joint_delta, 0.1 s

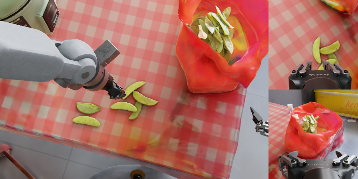R joints -121 73 71 136 21 -33 -38, 300 -338 177, 79 22 -58, 26 -96 -1, 102. L joints 142 62 -62 -108 -118 20 -7, 365 54 46, 4 -32 -95, -77 -61 18, 31. Camera 96 14 1021, 27 0 -96, 0 -100 0

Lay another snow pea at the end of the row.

L502513496511501504504499
